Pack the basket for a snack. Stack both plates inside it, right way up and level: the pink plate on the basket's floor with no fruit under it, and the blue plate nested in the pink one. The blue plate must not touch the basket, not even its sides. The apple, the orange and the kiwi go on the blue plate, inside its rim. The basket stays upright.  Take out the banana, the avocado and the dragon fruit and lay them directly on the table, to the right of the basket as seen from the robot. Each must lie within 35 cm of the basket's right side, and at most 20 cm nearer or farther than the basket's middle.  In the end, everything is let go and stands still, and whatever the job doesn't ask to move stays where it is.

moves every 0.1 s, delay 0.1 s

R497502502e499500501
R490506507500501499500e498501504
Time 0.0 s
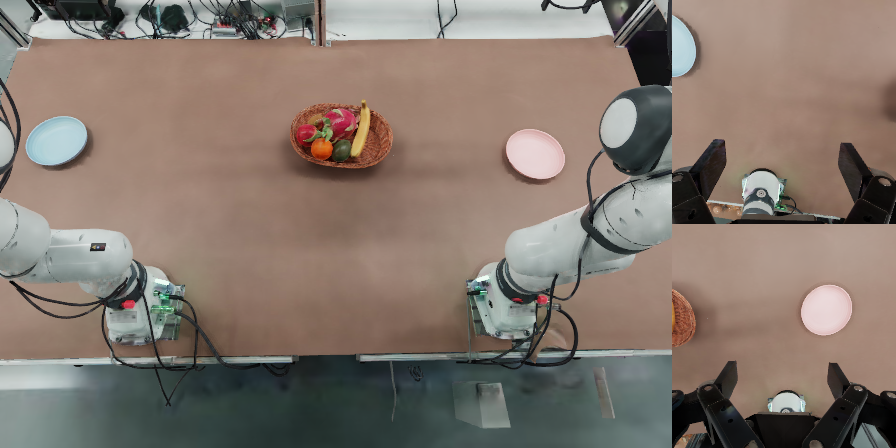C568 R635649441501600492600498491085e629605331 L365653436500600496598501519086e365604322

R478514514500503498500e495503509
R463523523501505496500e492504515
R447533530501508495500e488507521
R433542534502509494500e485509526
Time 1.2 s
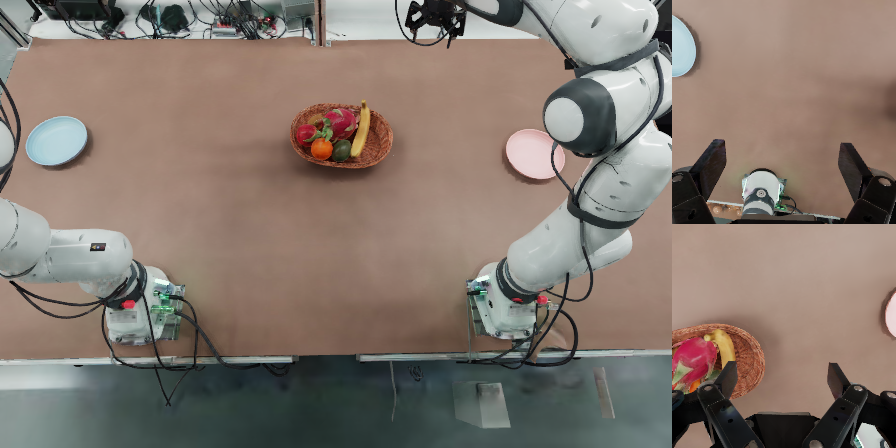C568 R565690456508600496595491469085e612615350 L365653436500600496598501519086e365604322

R385564473505511501500e464523517
R391561466504511502500e466523514
R400555461504511503500e468522511
R411549459503510504500e471520508
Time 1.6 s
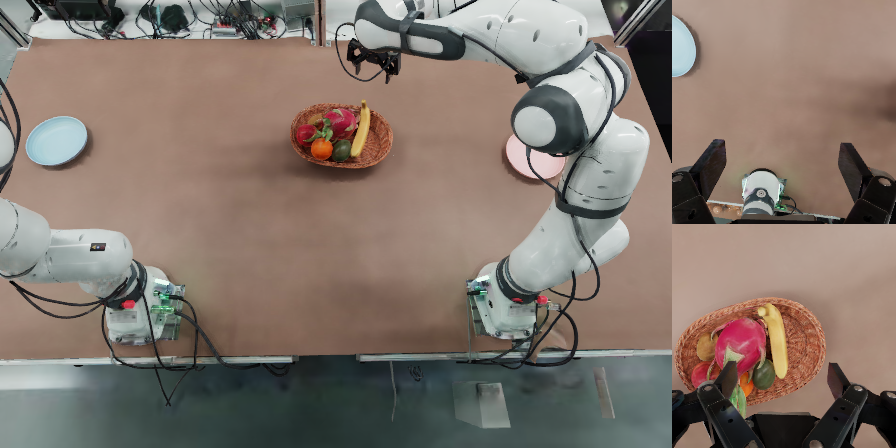C568 R528711445506600499591494459085e601622355 L365653436500600496598501519086e365604322

R423542460502509504500e475518506
R438533465502508504500e479515504
R454524472502507503500e484512502
R471515483502505502500e490507501
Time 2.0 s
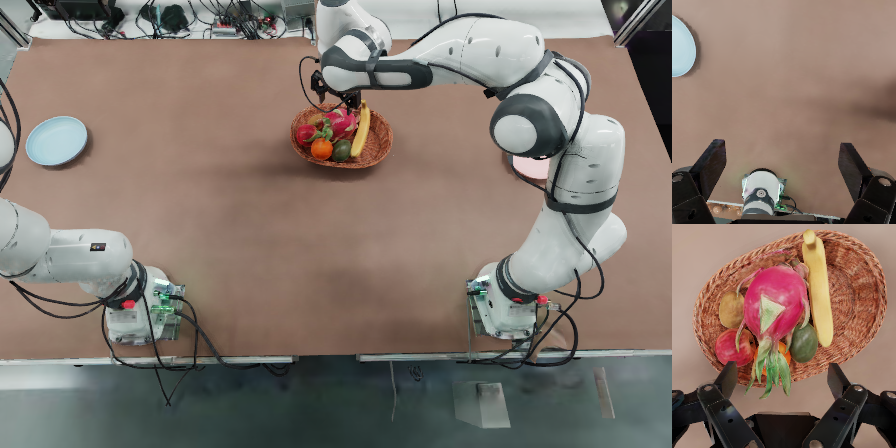C568 R504725431501600498588498452085e593628357 L365653436500600496598501519086e365604322

R486506493502503501500e495504500
R495501500502503500500
R499498503502502500500
R500498504502502499500
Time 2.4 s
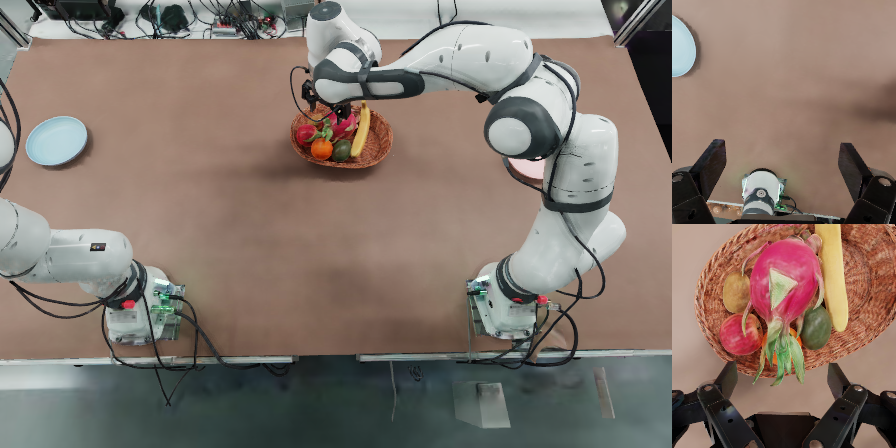C568 R498728427500600498587499451085e591629358 L365653436500600496598501519086e365604322

R500498504
R500498504
R500498504
R500498504
R499498503
R498498502
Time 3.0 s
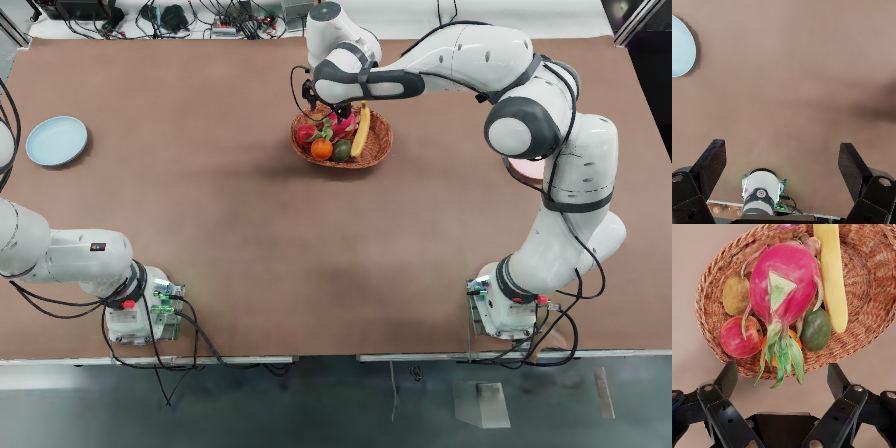C568 R499728428501600499586499450085e591629358 L365653436500600496598501519086e365604322

R498498501
R497498500
R497498500
R497498500
R497508500
R497518500
R497528500
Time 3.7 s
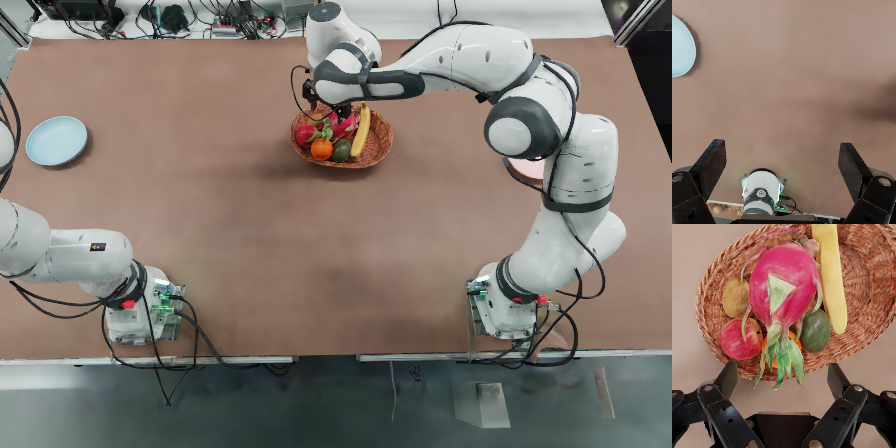C568 R499729428501600499586499449085e591630358 L365653436500600496598501519086e365604322

R497536500
R499539499
R500536499
R501528499
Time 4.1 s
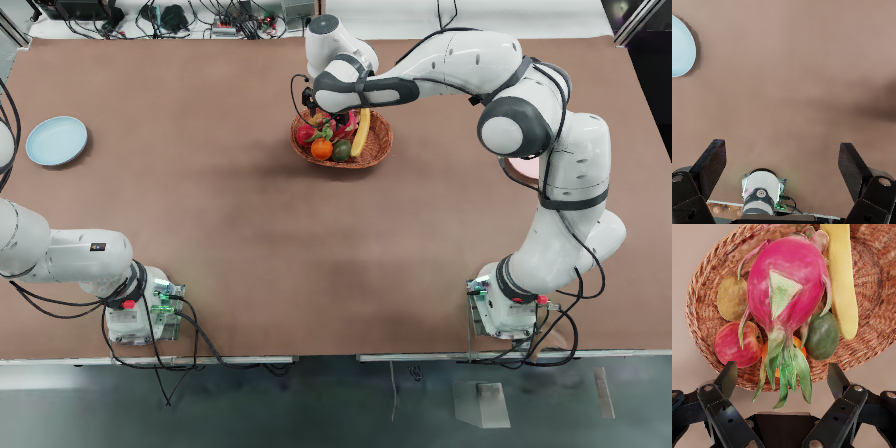C568 R498738429501600499586499449085e590633360 L365653436500600496598501519086e365604322

R502522499
R502517499
R502514499
R502513499
